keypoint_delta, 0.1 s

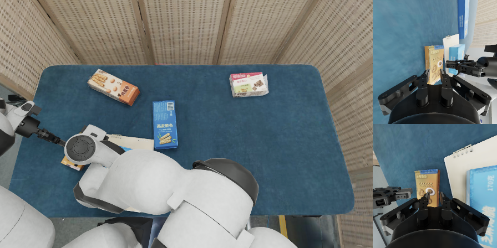R -389 824 182, -38 91 16, 84 41 -36, 30. L -489 818 220, 70 64 -31, 59 -77 -24, 30. Camera 873, 1 94 35, 100 -1 0

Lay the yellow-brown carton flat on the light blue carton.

R500500501496499502503503498 L499505503501499502502499503
